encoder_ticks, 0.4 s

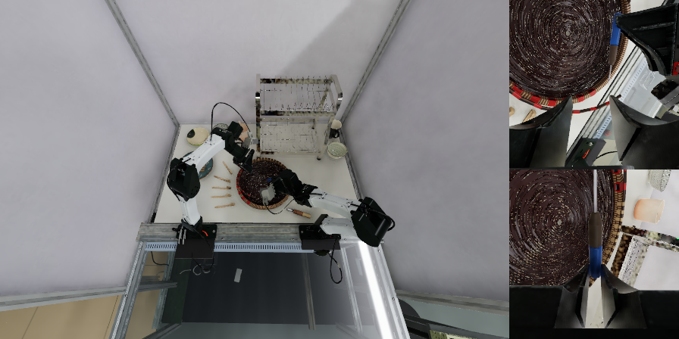R joints 46 67 28 2 -3 -77, 250 -79 118, 51 62 -59, 56 28 78, 14. L joints -28 108 95 -64 38 7, 276 47 175, -14 -63 -76, -60 -56 57, 46. Camera -190 -4 979, 50 2 -87, 1 -100 -2
2577,2809,2372,2069,2013,1167,14,1729,3279,3130,1317,2485,2133,46

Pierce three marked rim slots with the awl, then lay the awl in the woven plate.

2571,2808,2376,2105,1965,1087,0,1702,3347,3198,1276,2540,2123,42
